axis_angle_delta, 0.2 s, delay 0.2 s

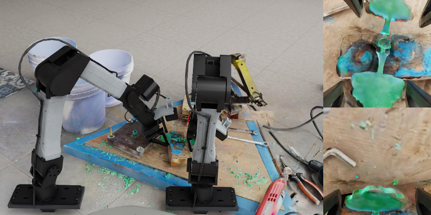R 226 -219 40, 1 18 -98, -99 13 1, 82. L 242 -120 46, 3 -60 -80, -100 -7 1, 68. Camera -747 -125 835, 83 1 -56, 2 -100 0

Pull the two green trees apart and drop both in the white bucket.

right position: 0.1 0.0 0.0; rotation: -0.66 -0.69 0.30 0.5; gripper: 8.0
left position: -0.2 0.1 -0.2; rotation: 0.58 0.82 0.03 0.5; gripper: 5.3
